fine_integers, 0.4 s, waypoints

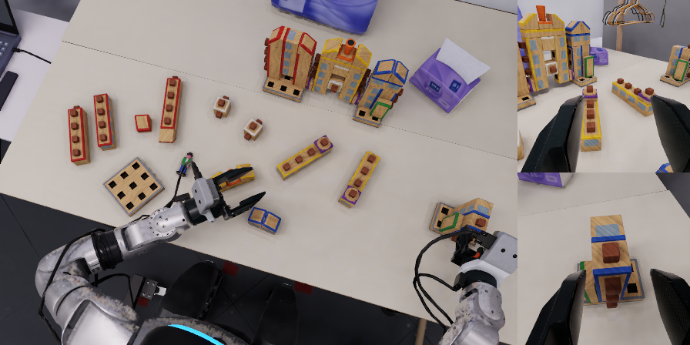R 400 -349 121, 85 -5 -53, -6 -100 -1, 48. L 309 70 141, 77 -63 4, -63 -77 4, 49. Camera 137 -22 857, 26 12 -96, 43 -90 0
39998,-34910,12098,27262,-981,15193,4836,30902,7034,14086,17786,-5985,18338,4871

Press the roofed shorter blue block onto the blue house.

35760,-26094,16468,28730,5476,17359,5560,30918,7040,14088,17797,-5977,18354,4956
